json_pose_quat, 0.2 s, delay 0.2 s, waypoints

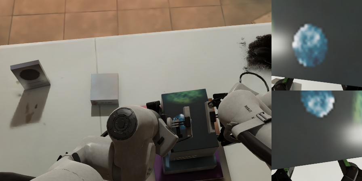R 442 -216 172, 23 39 -89, 97 3 26, 90. L 438 -68 167, 25 -36 -90, -97 -3 -26, 91. Camera 127 47 1104, 43 -4 -90, -9 -100 0
{"right": {"position": [0.442, -0.216, 0.172], "rotation": [0.049, -0.659, -0.716, -0.225], "gripper": 0.090}, "left": {"position": [0.438, -0.068, 0.167], "rotation": [0.038, 0.683, -0.695, 0.223], "gripper": 0.091}}

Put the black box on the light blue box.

{"right": {"position": [0.425, -0.207, 0.152], "rotation": [0.053, -0.658, -0.715, -0.231]}, "left": {"position": [0.424, -0.080, 0.151], "rotation": [0.044, 0.679, -0.696, 0.230]}}
